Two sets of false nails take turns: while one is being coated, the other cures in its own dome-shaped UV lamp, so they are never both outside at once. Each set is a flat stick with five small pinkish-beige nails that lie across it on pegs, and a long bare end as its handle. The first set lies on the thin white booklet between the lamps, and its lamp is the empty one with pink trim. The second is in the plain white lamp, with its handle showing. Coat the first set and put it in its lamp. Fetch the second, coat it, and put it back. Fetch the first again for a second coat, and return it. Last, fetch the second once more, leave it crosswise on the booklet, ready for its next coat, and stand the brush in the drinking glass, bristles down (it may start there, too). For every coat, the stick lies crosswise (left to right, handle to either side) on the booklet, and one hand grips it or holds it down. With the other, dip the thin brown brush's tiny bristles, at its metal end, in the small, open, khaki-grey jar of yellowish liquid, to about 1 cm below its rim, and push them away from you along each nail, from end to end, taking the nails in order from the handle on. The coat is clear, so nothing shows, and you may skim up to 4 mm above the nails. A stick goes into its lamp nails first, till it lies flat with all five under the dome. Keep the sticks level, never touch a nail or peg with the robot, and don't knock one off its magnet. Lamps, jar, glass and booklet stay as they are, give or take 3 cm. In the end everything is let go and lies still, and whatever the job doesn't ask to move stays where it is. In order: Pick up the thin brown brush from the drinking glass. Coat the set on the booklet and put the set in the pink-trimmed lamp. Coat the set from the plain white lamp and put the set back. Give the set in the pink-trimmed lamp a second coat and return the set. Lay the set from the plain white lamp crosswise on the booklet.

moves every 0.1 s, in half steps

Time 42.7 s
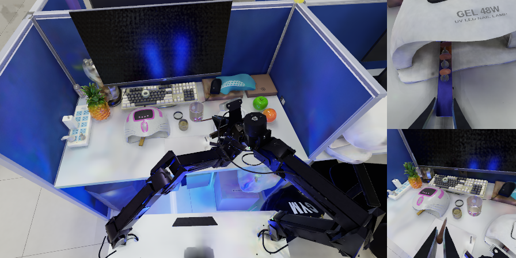C556 R515641364439530574579517558006 L541713381519559579597500477018

R470506548 L492498462501514497490
R471510545 L491498469501514497490
R468514551 L487502464499514498490
R463524560 L485500461499516498490
R475514539503500503495 L495500474501512497490
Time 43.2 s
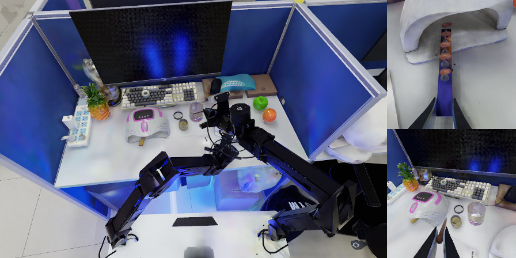C556 R507647377439530574579517559006 L537713372526558577595499468018

R479520533 L493500475501514497490
R475532539 L484502468499516498490
R470552548 L479500461499520498490
R482532529 L492498475499514498490
R486532523 L489500479499516498490
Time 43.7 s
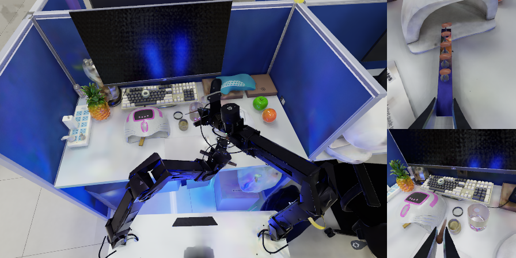C556 R503656385439529574579517558006 L532712365534558574591499458018

R483542527 L478502470500520500490
R480568530 L472502464500524500490
R488546518 L484498478501516497490
R490540517 L474498474501522497490
R488550518 L456498463500530500490
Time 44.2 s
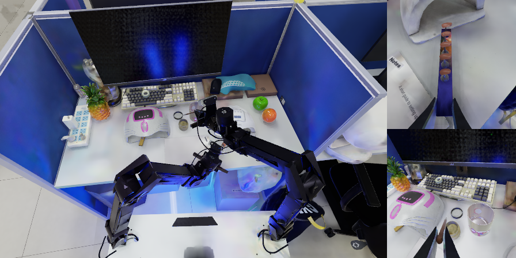C556 R500666390439528574579517559006 L526711359543558569585500448018

R489558516 L463498466500530500490
R493542509499500498495 L461494471501532497490
R498524510499500498495 L451498467500538500490
R501520506 L465498469500532500490
R501512502 L459500476500532500490
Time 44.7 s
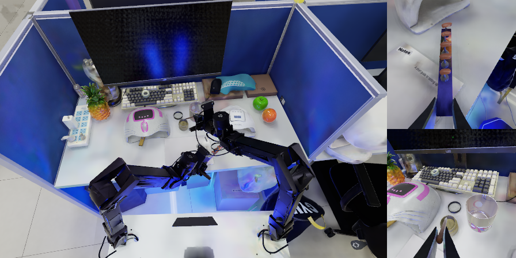C556 R498677393440531574580517558006 L512709351558559557570500429018

L448506475498540501490
L459506481497532499490
L459508485497534499490
L447508488497542499490
L457508492497532499490
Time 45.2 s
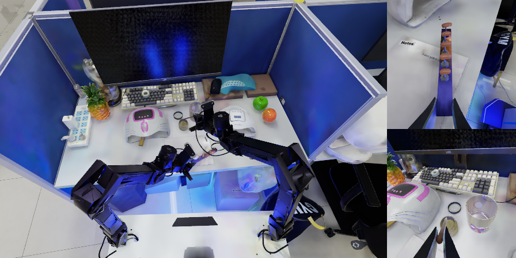C556 R498677393440530574580517558006 L498709351569559542552500415018

L463510494497534499490
L452512501497540497490
L458510503497532497490
L461512501497532497490
L463510505496534495490
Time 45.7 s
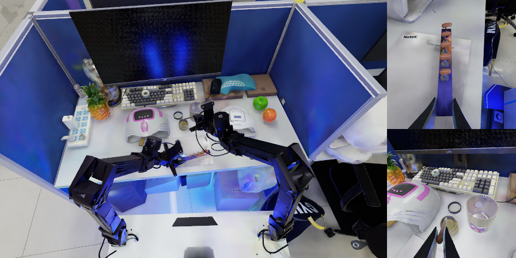C556 R498677393440530574580517558006 L487710355576559528534501406018

L462508508496528495490
L474510500496524495490
L484512498496522495490
L487512499495518493490
L492514497496512495490
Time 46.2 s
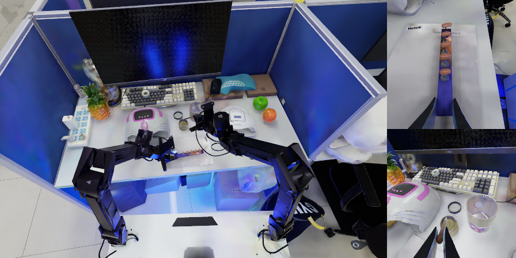C556 R498677393440530574580517558006 L480712359577561519523502403018

L501514493498508494490
L504514494498504494490
L504514498498502494490
L503518492494502496490
L505520487491504495490
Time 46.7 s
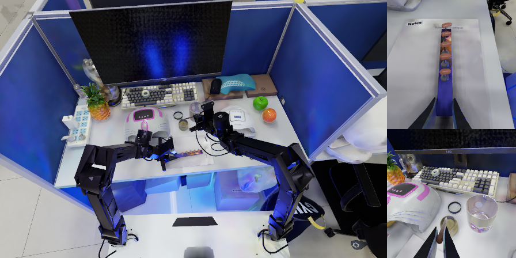C556 R498677393440530574580517558006 L479715360577561519522503402018

L505518487491504495490
L506512489493504494490
L504508489496502495490
L504508489494502496490
L504508489494502496490
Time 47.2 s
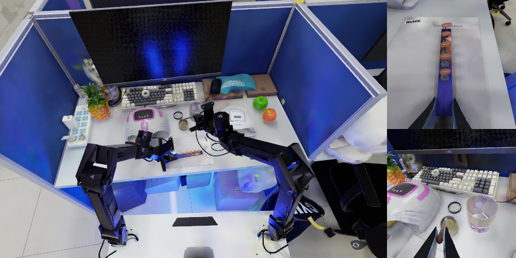C556 R498677393440530574580517558006 L479716360577561519521502402018

L503508488494502496490
L502506490494502496490
L501506493
L499504494
L498502496
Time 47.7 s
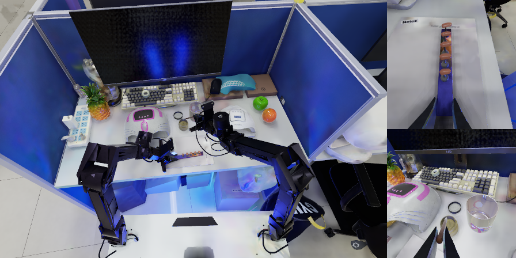C556 R498677393440530574580517558006 L479717359579560516521500402018

hold
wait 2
R498504501 L500502500
R499510503503500501495 L500504500
R498522501 L500506500
R498530501 L500506500
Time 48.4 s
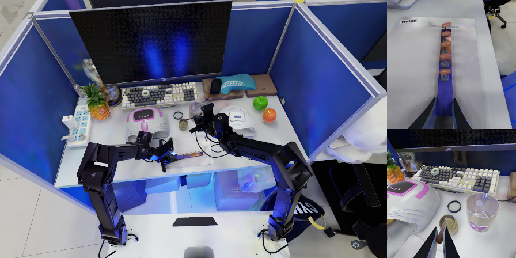C556 R498680393440530574579517558006 L479717359579559516520499402018

R500528500 L498506501
R502524499500502500495 L498504501
R501512502 L498504501
L498504501
R503492503497502499495 L498504501
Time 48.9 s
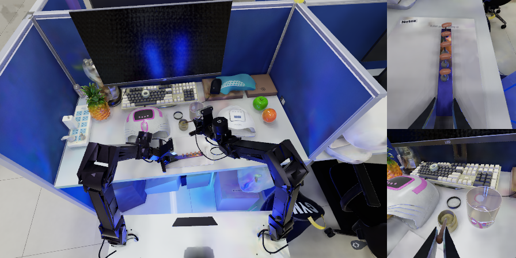C556 R498685393440530574580517558006 L479717359579559516520499402018

R505482502 L498504501
R506464489 L498504501
R508446477501504502495 L498504501
R507460451 L498504501
R508486433501504502495 L498504501
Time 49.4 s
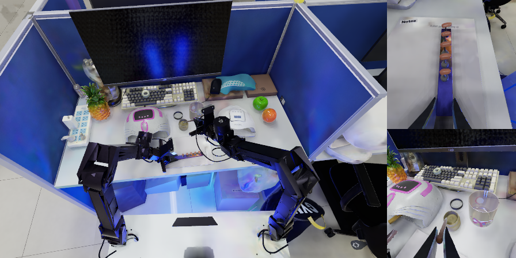C556 R499678386440530574580516558006 L479717359579559516520499402018

R508498433 L498504501
R508492438 L498504501
R509490435502504504495
R509496431
R509498431
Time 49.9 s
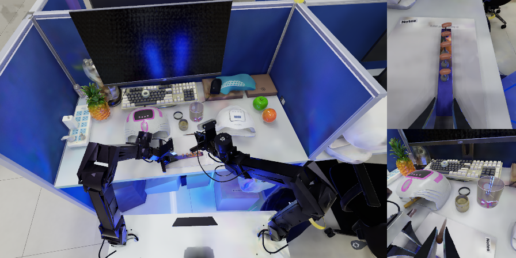C556 R500678368440530574580516558006 L479717359579559516520499402018

R509498431498506501495
R511500430
R513504429
R512506436
R510504448
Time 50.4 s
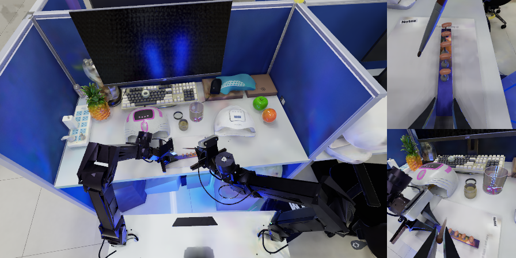C556 R501678351440530574580516558006 L479717359579559516520499402018

R508504457
R507506465498502501495
R508506473
R507504480501502502495
R506502489
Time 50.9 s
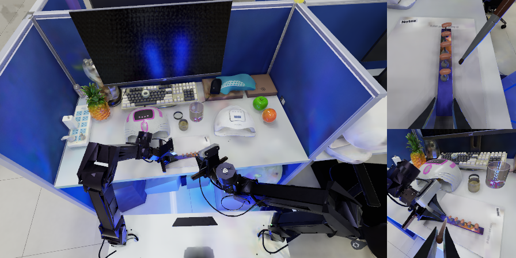C556 R502680343439530574579516559006 L479717359579559516520499402018

R501502493
R498504494501500502495
R498506496
R500508504
R500508511
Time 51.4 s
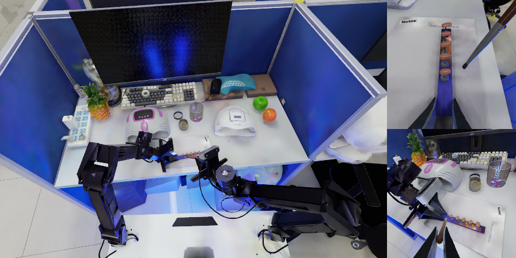C556 R501681342439529574579517559006 L479717359579559516520499402018

R504508514497502499495
R503504507
R502502504
hold
hold
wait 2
